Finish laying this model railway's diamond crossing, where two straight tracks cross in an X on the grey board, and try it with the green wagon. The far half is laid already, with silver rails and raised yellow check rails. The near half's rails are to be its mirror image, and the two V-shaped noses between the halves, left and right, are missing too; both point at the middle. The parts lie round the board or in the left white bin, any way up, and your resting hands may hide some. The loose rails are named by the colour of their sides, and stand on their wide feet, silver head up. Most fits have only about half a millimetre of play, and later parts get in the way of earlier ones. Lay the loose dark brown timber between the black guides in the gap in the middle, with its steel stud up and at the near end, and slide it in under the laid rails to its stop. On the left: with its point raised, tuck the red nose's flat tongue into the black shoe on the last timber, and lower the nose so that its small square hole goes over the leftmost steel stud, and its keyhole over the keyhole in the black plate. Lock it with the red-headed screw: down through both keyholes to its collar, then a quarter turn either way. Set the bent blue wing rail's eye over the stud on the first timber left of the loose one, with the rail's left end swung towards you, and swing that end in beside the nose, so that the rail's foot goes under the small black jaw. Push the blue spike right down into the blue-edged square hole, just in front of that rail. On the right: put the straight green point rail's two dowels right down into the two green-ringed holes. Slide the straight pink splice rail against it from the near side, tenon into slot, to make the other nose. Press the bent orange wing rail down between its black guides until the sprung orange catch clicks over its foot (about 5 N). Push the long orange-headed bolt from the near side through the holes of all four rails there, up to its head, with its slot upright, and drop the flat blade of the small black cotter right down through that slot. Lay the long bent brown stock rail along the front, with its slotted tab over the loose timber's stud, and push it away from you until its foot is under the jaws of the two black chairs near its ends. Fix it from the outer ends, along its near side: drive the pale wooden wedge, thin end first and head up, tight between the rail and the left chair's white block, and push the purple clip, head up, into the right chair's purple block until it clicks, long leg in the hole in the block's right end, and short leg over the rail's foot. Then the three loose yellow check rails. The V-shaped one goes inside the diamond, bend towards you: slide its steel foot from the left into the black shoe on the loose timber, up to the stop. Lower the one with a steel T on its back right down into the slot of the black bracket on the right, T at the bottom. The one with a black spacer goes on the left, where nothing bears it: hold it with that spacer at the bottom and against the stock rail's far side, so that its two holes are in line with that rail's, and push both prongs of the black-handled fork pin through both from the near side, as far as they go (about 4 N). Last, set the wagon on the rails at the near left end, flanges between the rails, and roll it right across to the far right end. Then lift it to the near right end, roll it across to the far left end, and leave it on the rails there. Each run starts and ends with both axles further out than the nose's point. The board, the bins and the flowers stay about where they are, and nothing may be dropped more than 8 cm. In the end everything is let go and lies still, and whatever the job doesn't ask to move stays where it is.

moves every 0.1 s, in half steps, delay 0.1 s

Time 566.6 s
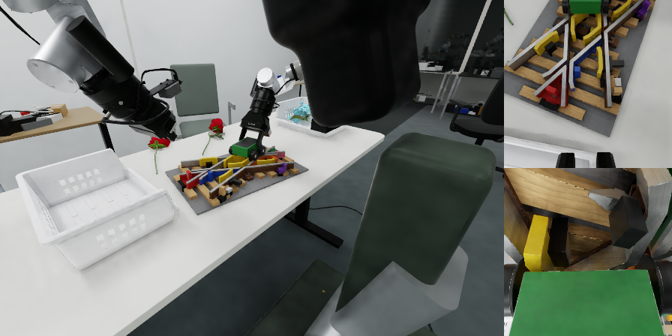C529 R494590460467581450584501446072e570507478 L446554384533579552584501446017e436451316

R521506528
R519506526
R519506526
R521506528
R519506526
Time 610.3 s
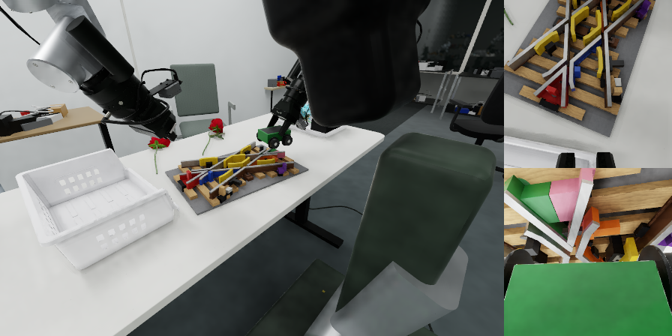C529 R519578459448581473547500412072e605489482 L446554384533579552584501446016e436451316

R509504474498516502490
R509506474498516502490
R507504478498512502490
R506506480496512502490
R502508486498512502490
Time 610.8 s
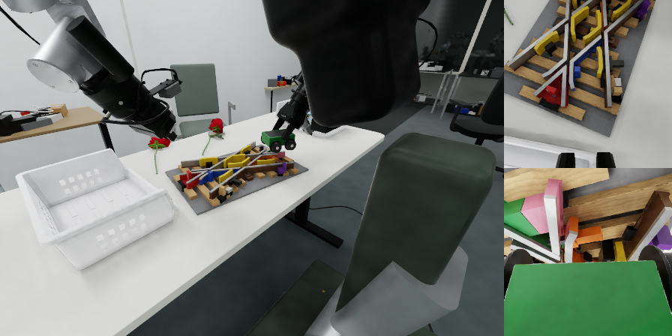C529 R522580454445581480535501406072e612494475 L446554384533579552584501446016e436451316

R502508486498512500490
R502508488498512500490
R500506490498510502490
R500506490498510502490
R498504492500508502490
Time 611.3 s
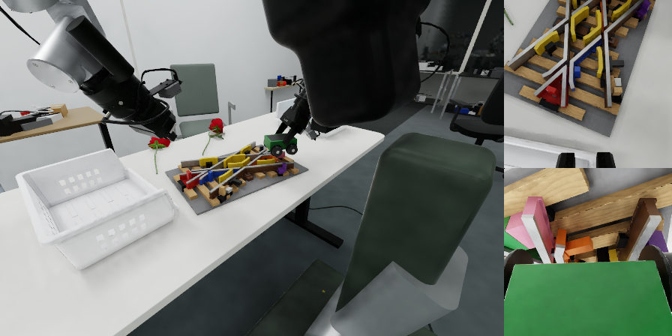C529 R524583452443581485526500403072e617498468 L446554384533579552584501446016e436451316

R496500494
R494500496
R494502500
R494506502
R494506502
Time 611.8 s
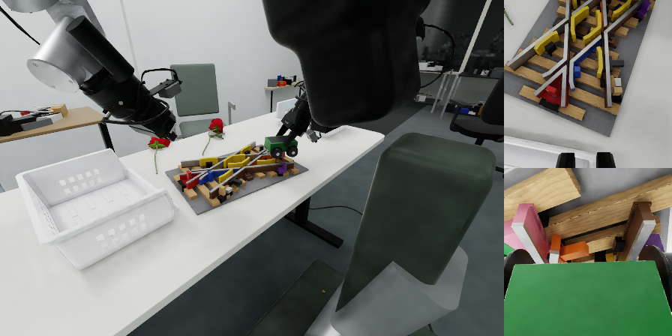C529 R524585451443581487523500403072e618500465 L446554384533579552584501446016e436451316

R492504502
R492504502
R492504502
R492504502
R492504500
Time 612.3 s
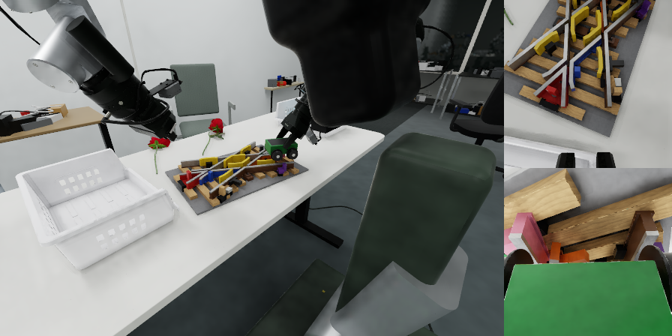C529 R524587451443581487523500403072e617502464 L446554384533579552584501446016e436451316

R492504500
R492504502
R492502502
R494500502
R492498502
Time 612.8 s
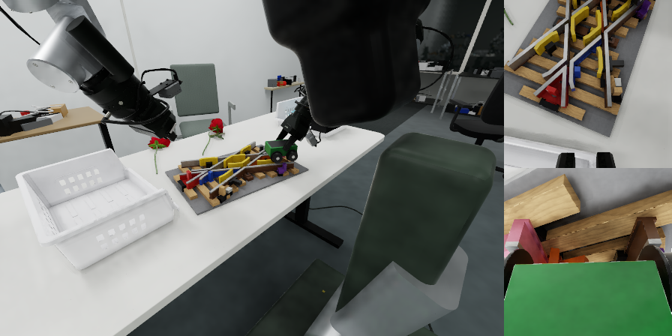C529 R524589451443581487523500403072e617502464 L446554384533579552584501446016e436451316

R494496502
R492496502
R492496502
R494496502
hold
hold
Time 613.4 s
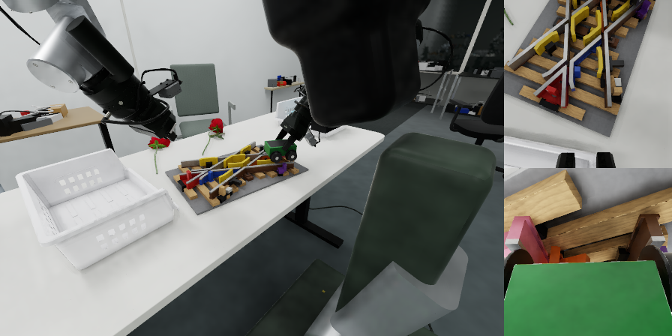C529 R524589451442581487523500403072e616503464 L446554384533579552584501446016e436451316

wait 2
R498502500500502500505
R500506500
R502508498
R504510500
R504510498
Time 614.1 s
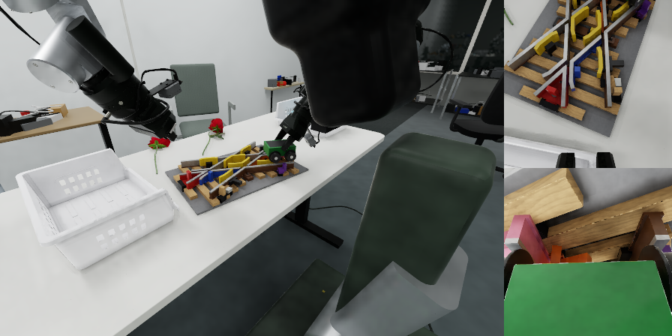C529 R523589451442580487522501402072e616503463 L446554384533579552584501446016e436451316

R502510500
R500506500
hold
hold
R502502498
R502502498
R502502500
R504502500
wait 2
R494502498
R486504496
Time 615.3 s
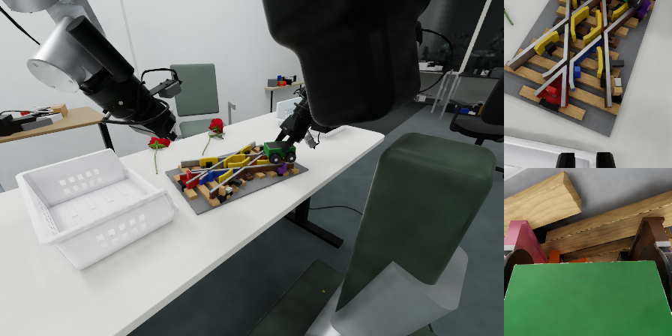C529 R523590451442580487522500402072e615504463 L446554384533579552584501446016e436451316

R474506495
R472506495
R480506496
R480506496
R478508497
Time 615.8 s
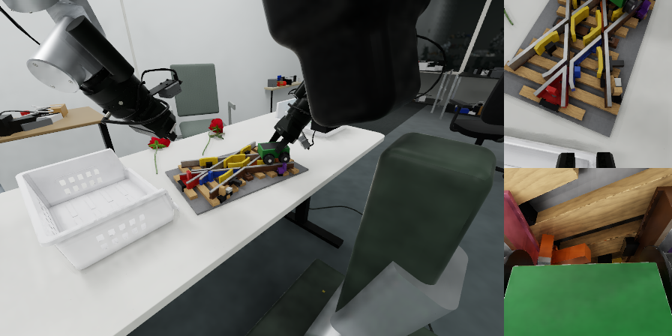C529 R517591449441580487522500402072e612508462 L446554384533579552584501446016e436451316

R482508496
R484508496
R480508496
R484508498
R484508498
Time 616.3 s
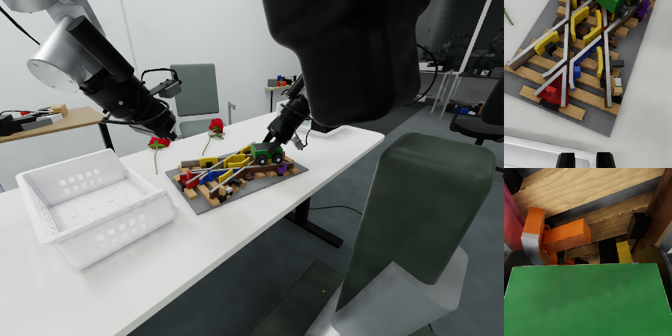C529 R510591448441580487522500403072e607512461 L446554384533579552584501446016e436451316

R482508496
R486508498
R484508498
R480508496
R484508498
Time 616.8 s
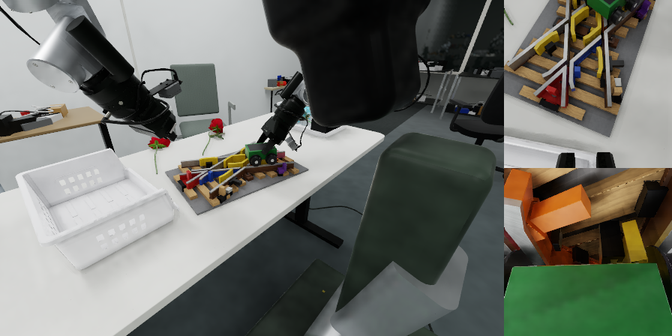C529 R504591447441580487522500403072e603515460 L446554384533579552584501446016e436451316

R484508498
R482508496
R486508498
R484508498
R480510496
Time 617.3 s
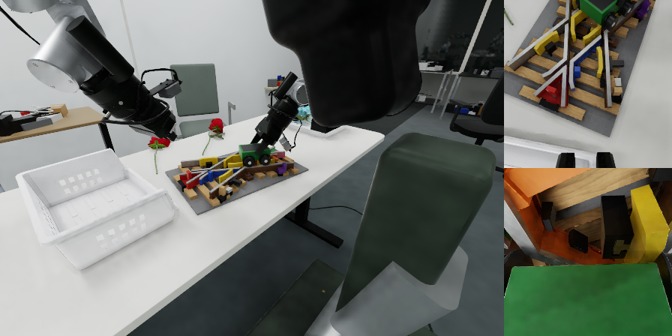C529 R498591445441580487522500403072e598518459 L446554384533579552584501446016e436451316

R484510498
R486508498
R482510496
R486510498
R486510498
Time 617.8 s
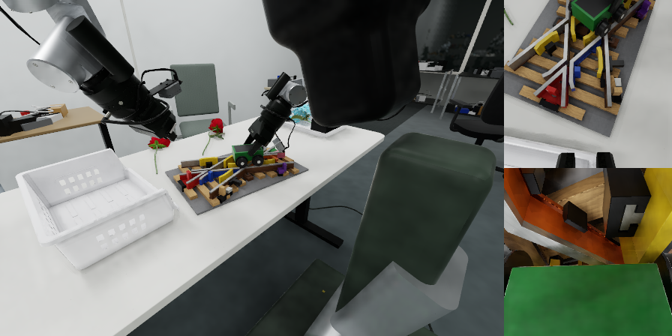C529 R492591444441579487522500403072e593521458 L446554384533579552584501446016e436451316

R482510496
R486510498
R486510498e478502507
R482510496
R486510498
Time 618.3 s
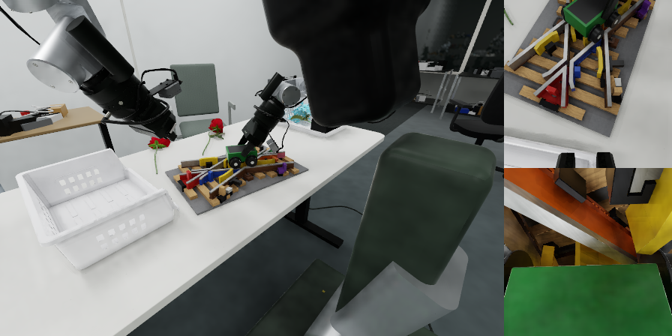C529 R486591443441579487522500402072e587522458 L446554384533579552584501446016e436451316

R488508498
R484510498
R486510498
R484510498
R482510496
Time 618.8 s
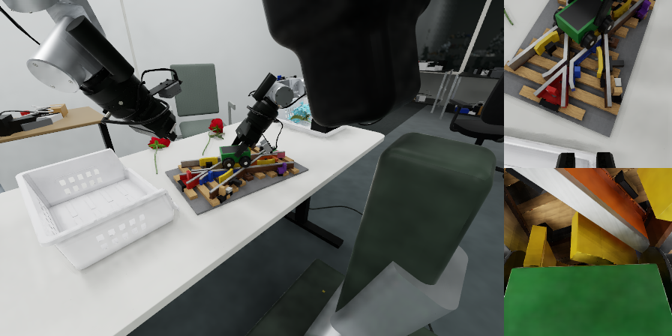C529 R480591442441579487522500403072e582523457 L446554384533579552584501446016e436451316

R486510498
R486510498
R482510498
R486510498
R486510498
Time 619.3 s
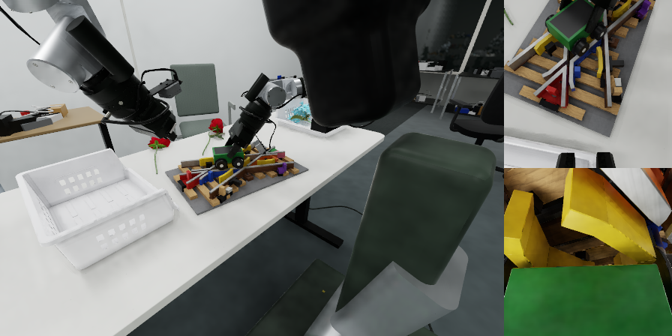C529 R474591440441579487522500403072e576524456 L446554384533579552584501446016e436451316

R484510498
R488510498
R486510498
R482510498
R486510498
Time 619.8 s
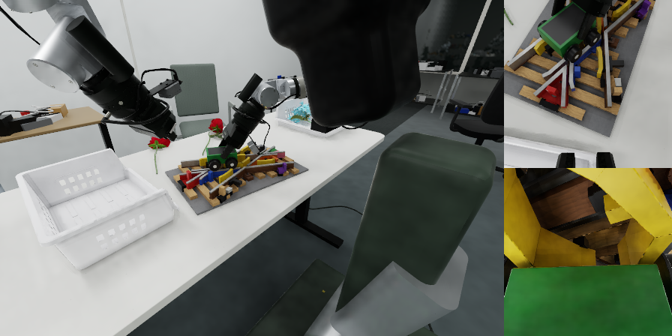C529 R468591439441579487522500403072e570524455 L446554384533579552584501446016e436451316

R486510498
R482510498
R488510498
R486510498
R482510498
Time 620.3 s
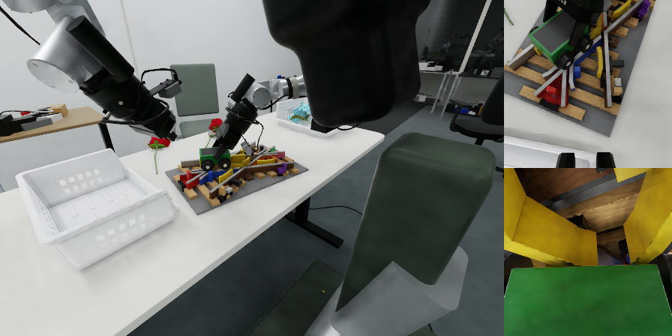C529 R462591438441579487522500402072e564524454 L446554384533579552584501446016e436451316

R486510498
R486510498
R482510498e470488507
R488510498e474488511
R488510500
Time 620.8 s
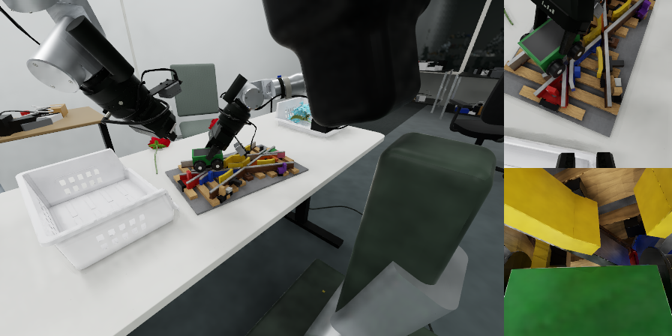C529 R456591436441579487522500402072e557523453 L446554384533579552584501446016e436451316

R484510498
R486510498
R488510498
R490510498
R490510500e476486507
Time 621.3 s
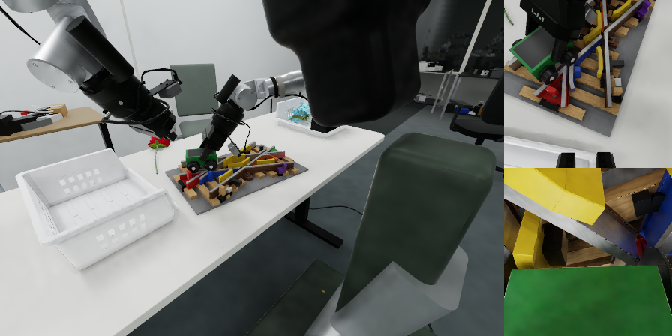C529 R450591435441579487522500402072e551521452 L446554384533579552584501446016e436451316

R492510500e478486511
R494510502
R496510502
R496510502
R498510502
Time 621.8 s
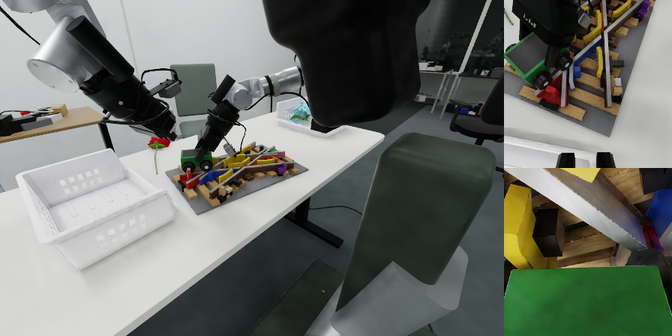C529 R447591434441579487522500403072e546519453 L446554384533579552584501446016e436451316

R498510502
R498510502e484488508
R502510502e486486512
R502510504
R502510502
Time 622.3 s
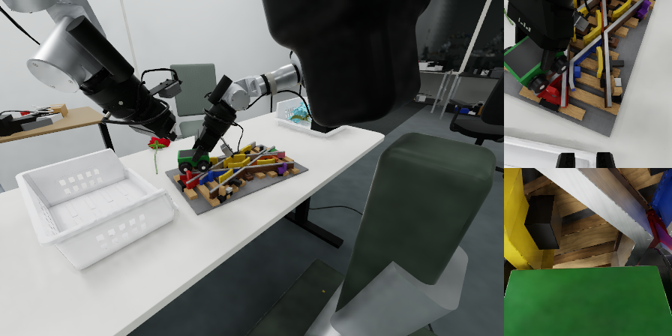C529 R444591434441579487522500402072e543517453 L446554384533579552584501446016e436451316

R500510502
R500510502
R500510502
R500510502
R500512502e486488504
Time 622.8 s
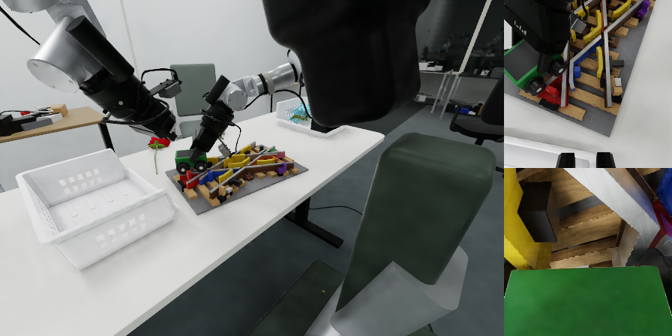C529 R442591433441579487522500403072e541516452 L446554384533579552584501446016e436451316

R500512502e484486506
R504510504
R508510504
R508510504
R508510504
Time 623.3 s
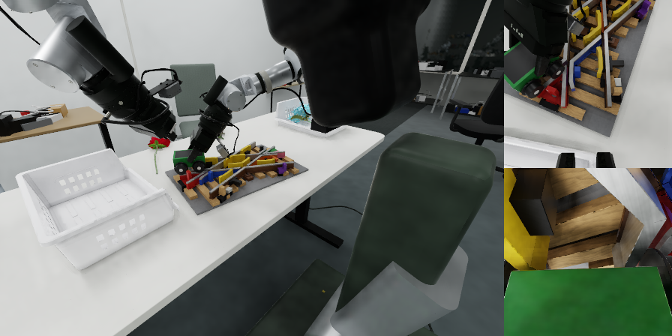C529 R441591433441579486522500403072e538514453 L446554384533579552584501446016e436451316

R508510506
R500500500500500500500
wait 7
R500502500500500500516
R500500500500500500516
R500500500500500500510
hold
hold
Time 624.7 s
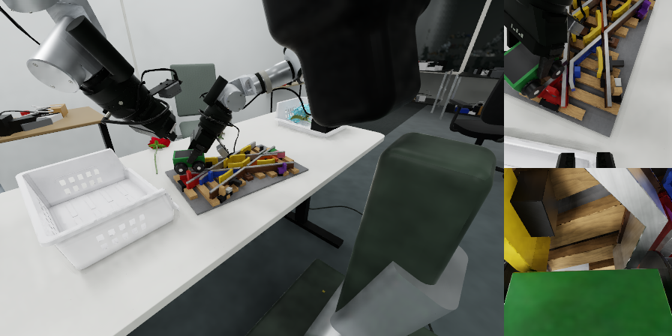C529 R441591433441579487522500403087e539514453 L446554384533579552584501446016e436451316

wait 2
R514474504
R528448507
R534438515
R536438517
R536438515
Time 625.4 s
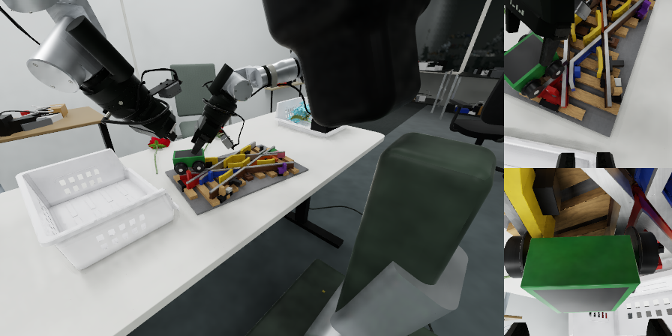C529 R446581433441580486523500403087e545514460 L446554384533579552584501446016e436451316

R534438515
R520464512
R506490508
R502502502
hold
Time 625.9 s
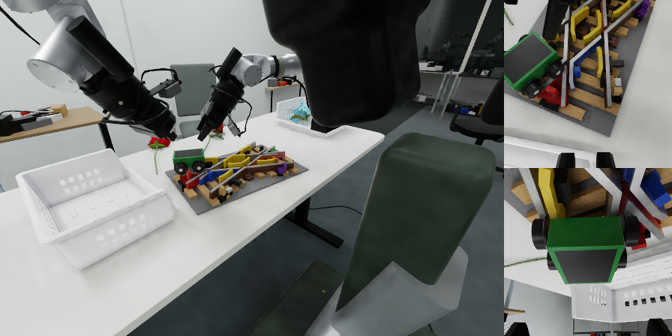C529 R451572435441579486523500403087e551512466 L446554384533579552584501446016e436451316

hold
hold
hold
hold
hold
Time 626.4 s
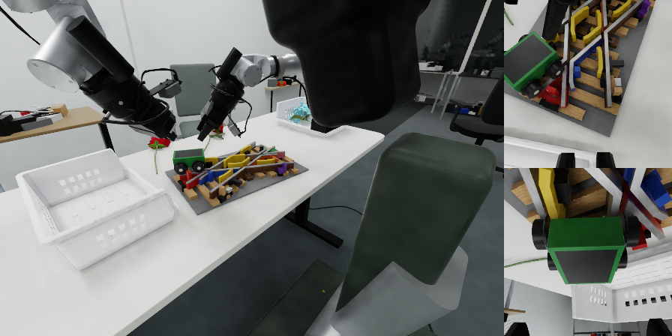C529 R451572435441579487522500403087e551512466 L446554384533579552584501446016e436451316

hold
hold
hold
hold
hold
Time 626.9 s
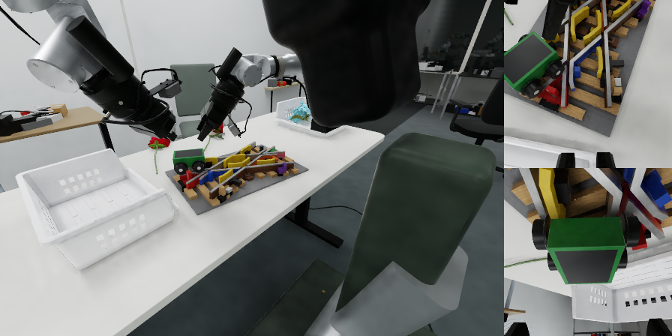C529 R451572435441579487522500403087e551512466 L446554384533579552584501446016e436451316

hold
hold
hold
hold
hold
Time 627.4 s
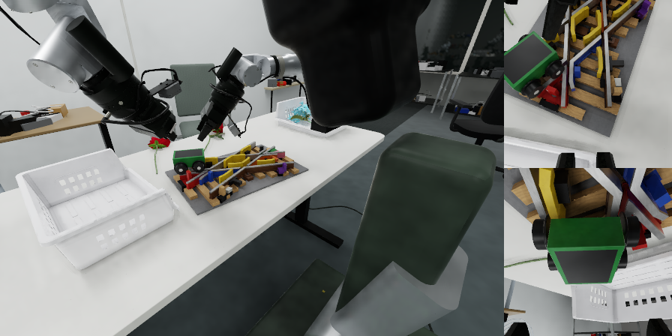C529 R451572435441579487522500403087e551512466 L446554384533579552584501446016e436451316

done
